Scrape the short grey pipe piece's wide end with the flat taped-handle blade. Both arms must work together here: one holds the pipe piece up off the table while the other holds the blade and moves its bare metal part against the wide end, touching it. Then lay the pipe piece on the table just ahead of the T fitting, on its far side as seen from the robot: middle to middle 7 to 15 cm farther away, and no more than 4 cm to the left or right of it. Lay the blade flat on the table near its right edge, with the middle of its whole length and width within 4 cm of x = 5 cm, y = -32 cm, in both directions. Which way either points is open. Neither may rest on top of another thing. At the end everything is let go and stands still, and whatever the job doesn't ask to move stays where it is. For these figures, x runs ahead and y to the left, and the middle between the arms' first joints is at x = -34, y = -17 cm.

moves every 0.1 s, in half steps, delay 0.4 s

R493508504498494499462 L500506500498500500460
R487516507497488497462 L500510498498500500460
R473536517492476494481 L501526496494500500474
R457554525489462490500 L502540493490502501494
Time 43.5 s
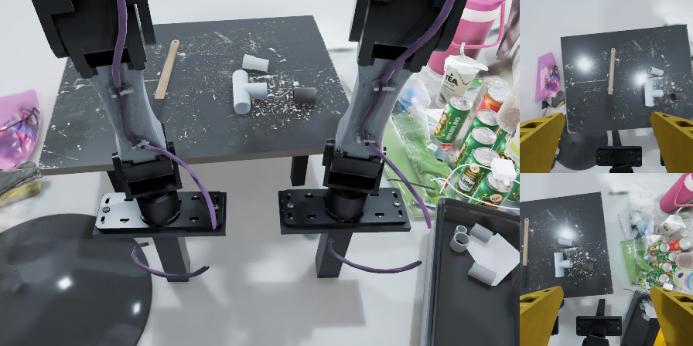C550 R545577422498590543600501502093 L446575418497588547600501504093

R447566534487452489500 L504554491487502499500
R447568536488448486500 L504562491486504502500
R450564538490448484500 L505566488486506502500
R450564538490446484500 L505566488486506503500
R448564538490446484500 L505566488486506503500
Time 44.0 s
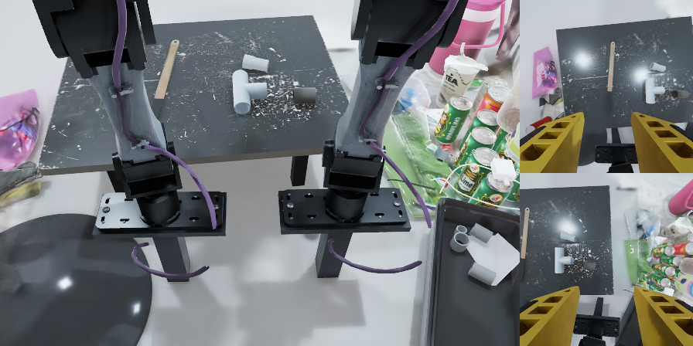C550 R540582423495592538599500513056 L446580417498591542600500504049

R449568536490446484500 L506566490486508503500
R449568534488446485500 L504566491486508503500
R448568532488444485500 L504568491486508502500
R448568532488444485500 L503572489484506502500
R448566532488444486500 L504576491482506502500
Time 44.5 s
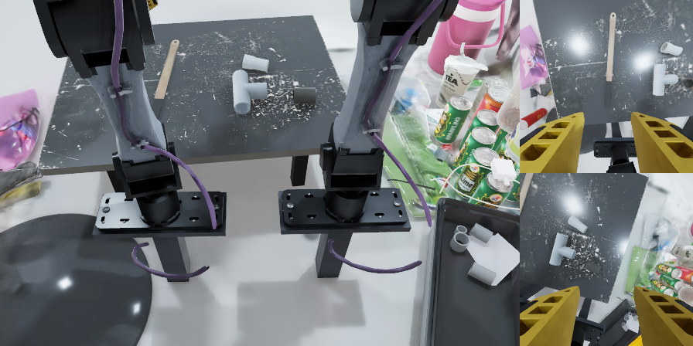C550 R529596430491596527589496545056 L447596414499596528600500503049

R448562532490444486500 L504580491480508501500
R447558534490444486500 L504582491480508501500
R446552539493444487500 L503580489480508501500
R450544538493448489500 L503572489482508501500
R463532526494458491500 L504554491486506502500
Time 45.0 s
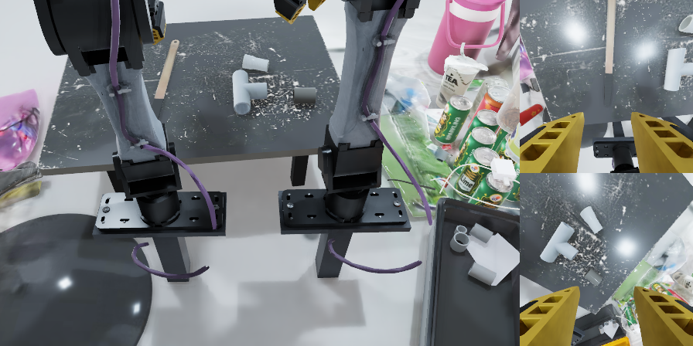C550 R518611436492599514569496572056 L448610412500599517600500501049

R472526520494464491500 L502540493488506501500
R475520515496468491500 L504530493490506501500
R476520512494472493500 L504528491490504501500
R477520508494476493500 L505526488490504501500
R483516506492478494500 L505524486490504501500
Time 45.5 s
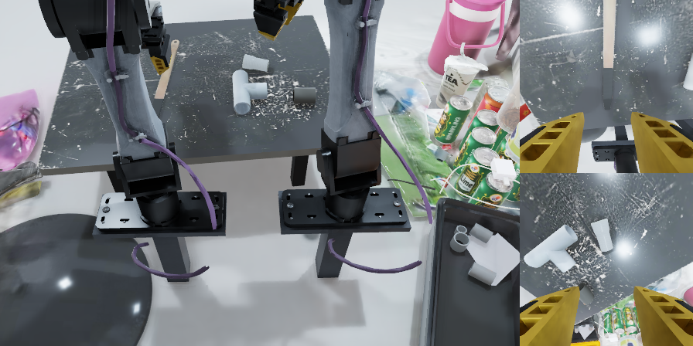C550 R509622442495600506545497589056 L448624410500600506600500499049

R486512503495482495500 L505520486490504501500
R486510502495484495500 L505518486489504499500
R487510499492484494500 L505518486489504499500
R486512502492484494500 L504518484489504499500
R487512499492484494500 L504518484489504499500
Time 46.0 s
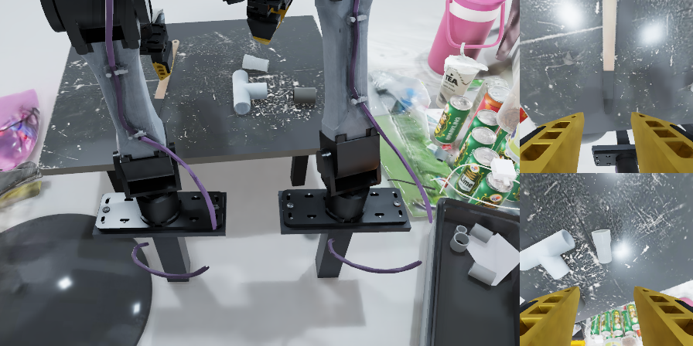C550 R505626446498600504533497594056 L448627411500600504600501498049

R494508491490488494500 L504514484491504498500
R497504488493492496500 L504512484492504500500
R497502488493494496500 L504510484492504500500
R498502486493494496500 L504510484492504500500
R498502486493494496500 L504508484491504498500
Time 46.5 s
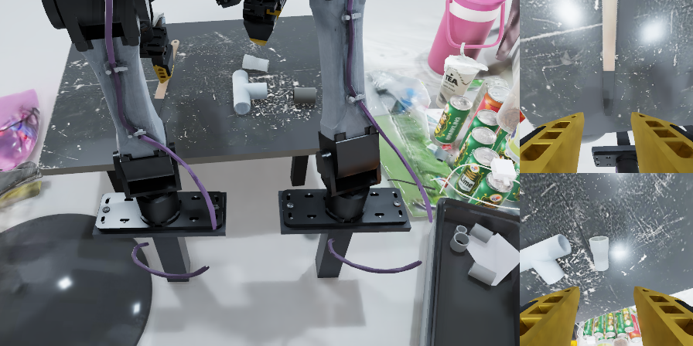C550 R503628448499600503526497596056 L448629411500600503600500498049

R498502486493494496500 L505508486491502498500
R499502488493496498500 L503506489494502500500
R501502489493498498500 L503504489
R502500493493498498500 L504500491
R501500496 L502498493
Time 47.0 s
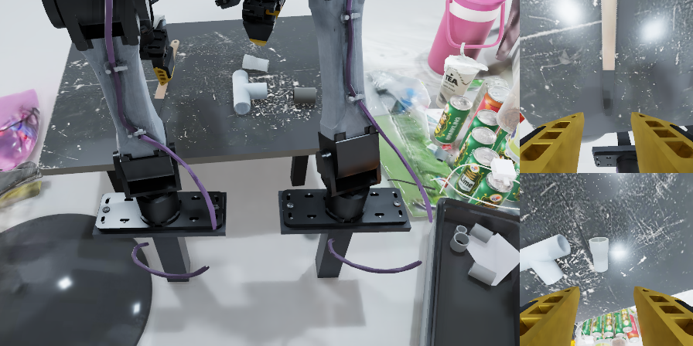C550 R502629448499600503525497597056 L448630410500600502600501497049

L500498494
R501500496 L500498494
L501498496
hold
hold
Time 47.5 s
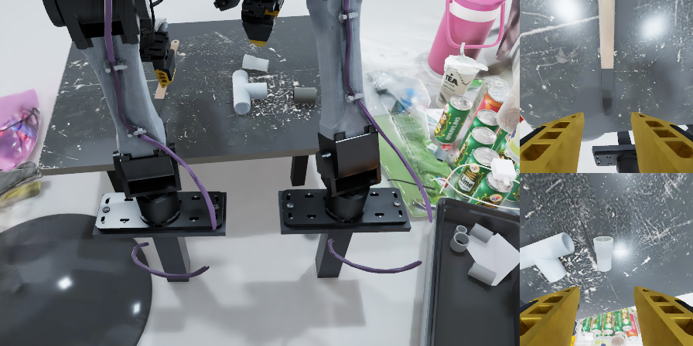C550 R502629447501600500523500597056 L448630409500600500600500496049

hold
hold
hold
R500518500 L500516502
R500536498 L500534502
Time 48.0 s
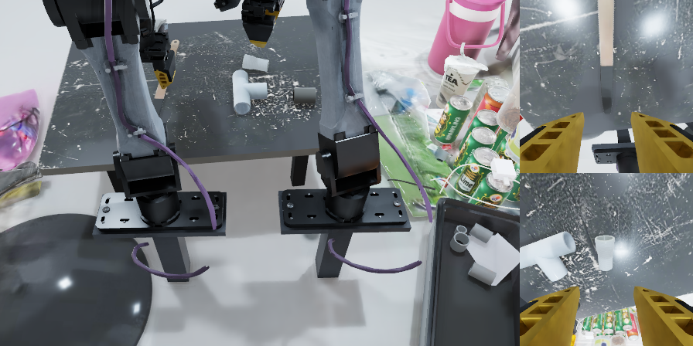C550 R502629446501600499523501597056 L449631409500600499600500496049

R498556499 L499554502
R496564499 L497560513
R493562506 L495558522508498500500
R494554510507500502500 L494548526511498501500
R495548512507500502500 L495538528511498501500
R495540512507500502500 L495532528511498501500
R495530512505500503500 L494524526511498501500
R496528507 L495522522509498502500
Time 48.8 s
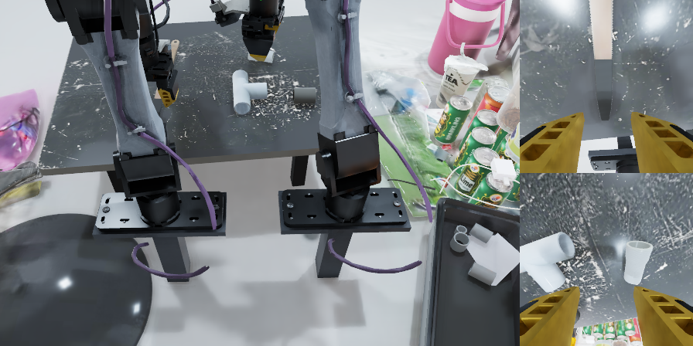C550 R502637444502600497522503597056 L449640405501600494600499496049

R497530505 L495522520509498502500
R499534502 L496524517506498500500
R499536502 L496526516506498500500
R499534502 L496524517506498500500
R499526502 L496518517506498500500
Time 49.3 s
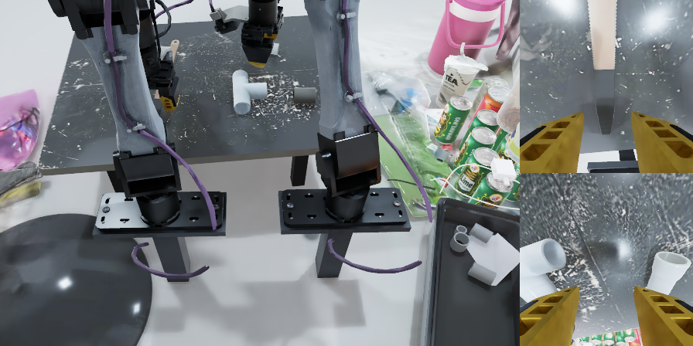C550 R502641445501600499522501598056 L449644407500600497600500496049

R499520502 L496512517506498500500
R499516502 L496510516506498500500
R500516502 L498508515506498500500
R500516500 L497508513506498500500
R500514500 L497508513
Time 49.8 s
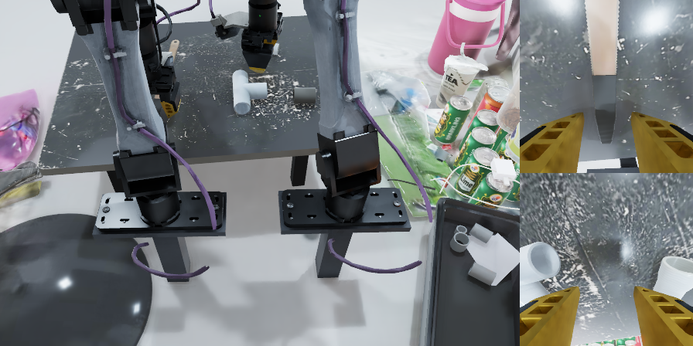C550 R502644445501600499522501598056 L449647407500600496600499496049

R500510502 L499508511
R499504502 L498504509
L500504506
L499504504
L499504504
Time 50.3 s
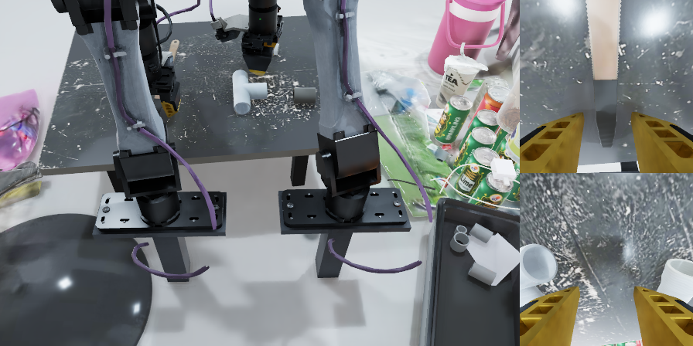C550 R502646445501600499522500598056 L449648408500600498600500496049

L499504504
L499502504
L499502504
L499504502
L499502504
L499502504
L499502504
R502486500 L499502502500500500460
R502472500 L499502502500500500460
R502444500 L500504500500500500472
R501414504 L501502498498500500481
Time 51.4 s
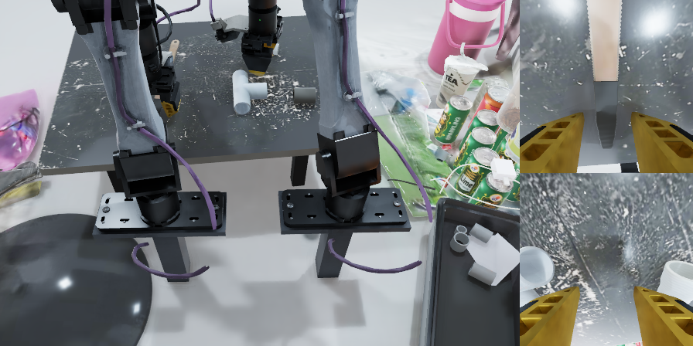C550 R502646446500600500522500598056 L449648408500600498600500496049

R500404508 L501502498498500500481
R511412534 L500502498498500500481
R525426549502502500500 L499502496
R529440559 L500502498
R538488559 L501502498
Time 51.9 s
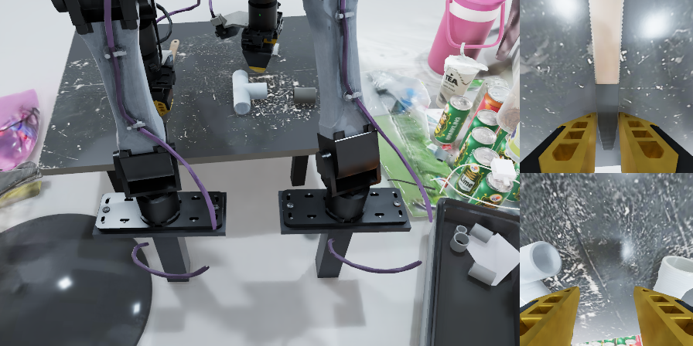C550 R502642446501600498522501598056 L449648409500600499600500496020

R542524545491504496500
R537534538491502498500 L500502498
R525532525 L501502498
R516522514 L501502498
R509518512 L500502498
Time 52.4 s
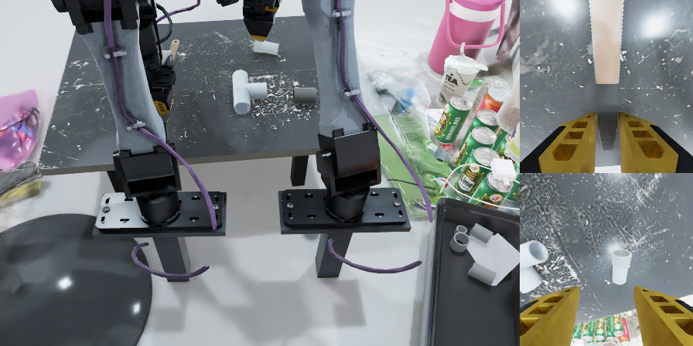C550 R503633457500600503522497597056 L449648409500600499600500496020

R509522510 L501502498
R509526510 L500502498
R509524510 L500502498
R507516513 L501502498
R509516512 L501502498
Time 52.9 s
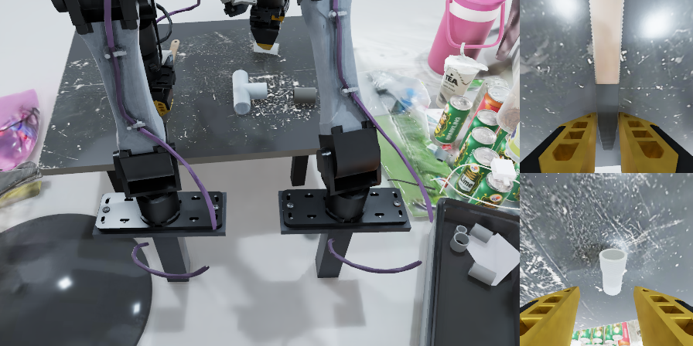C550 R506640460501600499522501598056 L449648409500600499600500496020

R509518510 L500502498
R508522508 L500502498
R510522508 L501502498
R509516510 L501502498
R509510510 L500502498
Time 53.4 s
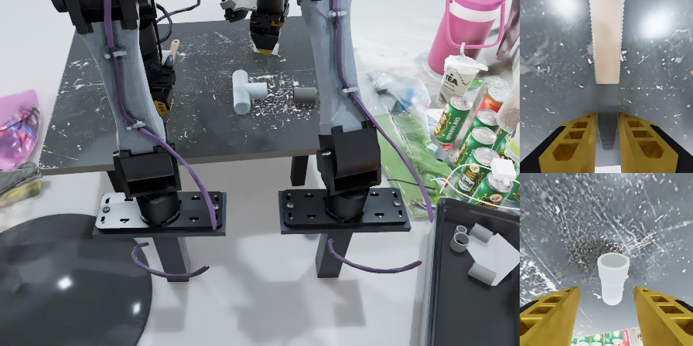C550 R506643460501600499522500598056 L449648409500600499600500496020

R509506510 L500502498
R510504508 L501502498
R510504508 L501502498
R510504508 L500502498
R510504506 L501502498
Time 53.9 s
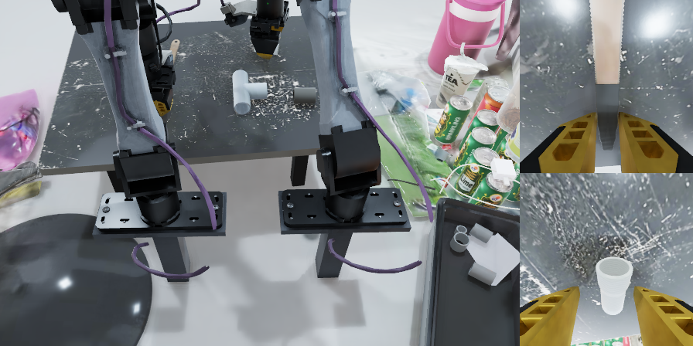C550 R506646460501600499522501598056 L449648409500600499600500496020

R507504504 L501504498
R503500503 L501502498
L500502498
L500502498
L501502498
L501502498
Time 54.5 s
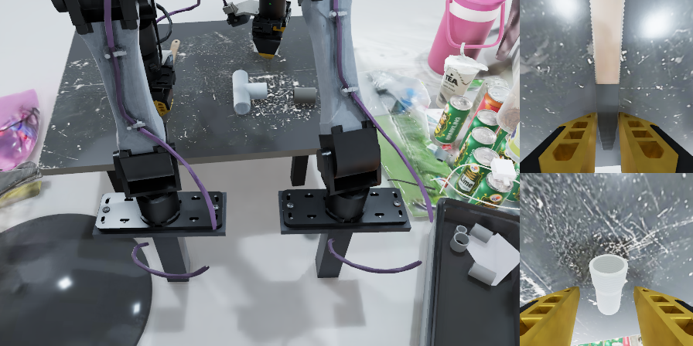C550 R507646461501600500523500597056 L449648409500600499600500496020

R500498500500500500460 L501502498
R500498500500500500460 L501502498
R500498500500500500464 L501502498
R500498500500500500477 L500502498
R500498500500500500477 L500502498
R498498500500500500477 L501502498
L501502498
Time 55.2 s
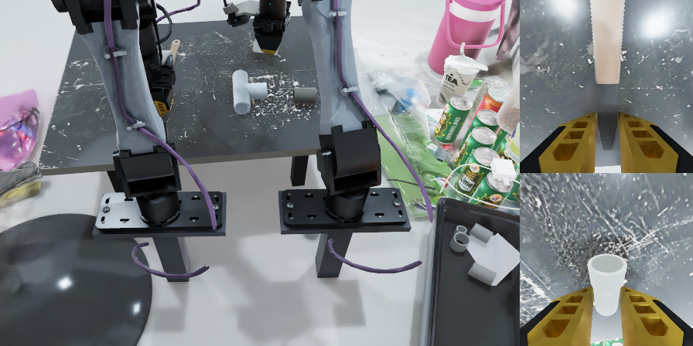C550 R507646461501600500523500597024 L449648409500600499600500496020

L501504498
L501502498
L500502498
L500502498
L501502498
L501502498
L500502498
L501502498
L501502498
L500502498
L501502496
L501502498
R501484498 L501486498
R501468498 L500470498
R497442495500512500490 L500428498
R493422487500522500490 L499386502500502500490
R490434478500536500490 L496380516500516500490
R489450472500546500490 L495394520502530500490
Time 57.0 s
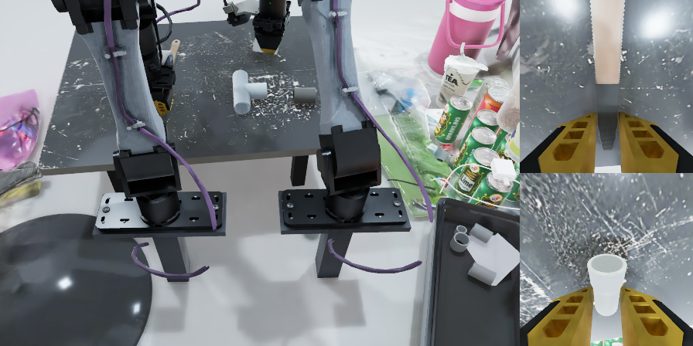C550 R507645461501600500523500597024 L448648409500600499600500496020

R483458467500552500490 L496430516496540499490
R479458466504554499490 L497454511492548500490
R479458464504556501490 L494470518492550500490
R480462464504558501490 L493474522492552500490
R479464468506558500490 L492472527494552500490
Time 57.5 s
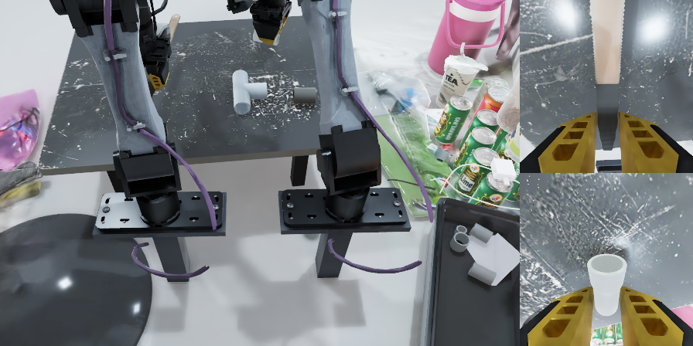C550 R507640461501600498538501593024 L447635415499600503600501490020

R480466470506560500490 L491470529496552499490
R477466473507560502490 L491470529496554499490
R477464475509560502490 L492470527496554499490
R477464475509558502490 L490470527496554499490
R477464475509558502490 L490470527496552499490
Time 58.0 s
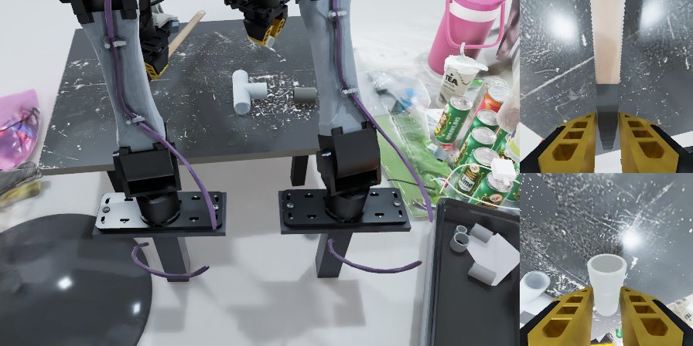C550 R503637455502600496565502576024 L446634422499600501593501464020

R478466477509558502490 L490470527496552499490
R480468476509558502490 L490470525496552499490
R482470480509548504490 L490470525494552500490
R486470485509538504490 L489470523494552500490
R488470493511524503490 L489472523494552500490
